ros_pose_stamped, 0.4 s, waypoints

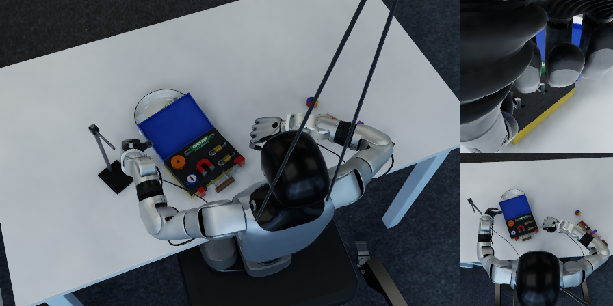R 257 -45 87, -35 25 -91, 46 89 7, 0, tips -42 85 123, -38 98 122, -32 75 77, -47 78 73, -57 80 60. L 377 258 74, 57 -74 -36, 58 67 -46, 43, tips 11 69 134, 9 126 131, 14 82 77, 29 84 75, 42 84 66. Camera -418 243 1305, 49 -14 -86, -28 -96 0
right_pose: {position: {x: 0.2571, y: -0.0453, z: 0.0871}, orientation: {x: -0.222, y: -0.950, z: -0.082, w: 0.201}}
right_gripper: {position: 0.0000}
right_thumb: {thumb_x: -0.0421, thumb_y: 0.0849, thumb_z: 0.1226}
right_index: {index_x: -0.0381, index_y: 0.0983, index_z: 0.1225}
right_middle: {middle_x: -0.0325, middle_y: 0.0751, middle_z: 0.0773}
right_ring: {ring_x: -0.0472, ring_y: 0.0779, ring_z: 0.0730}
right_little: {little_x: -0.0569, little_y: 0.0805, little_z: 0.0597}
left_pose: {position: {x: 0.3767, y: 0.2583, z: 0.0738}, orientation: {x: 0.163, y: 0.808, z: -0.373, w: 0.427}}
left_gripper: {position: 0.0427}
left_thumb: {thumb_x: 0.0107, thumb_y: 0.0692, thumb_z: 0.1339}
left_index: {index_x: 0.0094, index_y: 0.1257, index_z: 0.1314}
left_middle: {middle_x: 0.0139, middle_y: 0.0818, middle_z: 0.0766}
left_ring: {ring_x: 0.0291, ring_y: 0.0839, ring_z: 0.0747}
left_little: {little_x: 0.0424, little_y: 0.0844, little_z: 0.0661}

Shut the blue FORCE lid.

right_pose: {position: {x: 0.2573, y: -0.0454, z: 0.0871}, orientation: {x: -0.222, y: -0.950, z: -0.082, w: 0.201}}
left_pose: {position: {x: 0.3781, y: 0.2610, z: 0.0590}, orientation: {x: 0.099, y: 0.787, z: -0.445, w: 0.416}}
left_gripper: {position: 0.0404}
left_thumb: {thumb_x: 0.0107, thumb_y: 0.0691, thumb_z: 0.1340}
left_index: {index_x: 0.0094, index_y: 0.1258, index_z: 0.1314}
left_little: {little_x: 0.0424, little_y: 0.0844, little_z: 0.0662}
